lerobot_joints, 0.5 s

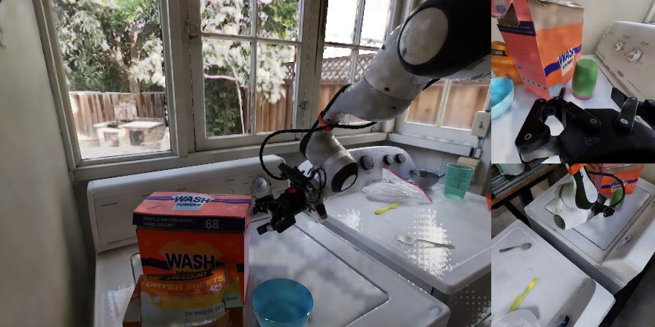R joints -4 47 -1 -99 77 105 32, 625 177 89, 4 94 -34, 100 -4 3, 85. Camera 34 437 465, 88 -36 -30, -38 -93 1
{"j1.pos": -3.9, "j2.pos": 46.8, "j3.pos": -1.1, "j4.pos": -99.4, "j5.pos": 77.1, "j6.pos": 104.7, "j7.pos": 32.4, "grip.pos": 100}

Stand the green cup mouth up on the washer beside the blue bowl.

{"j1.pos": -4.4, "j2.pos": 46.6, "j3.pos": -0.8, "j4.pos": -98.7, "j5.pos": 77.4, "j6.pos": 102.4, "j7.pos": 34.7, "grip.pos": 100}
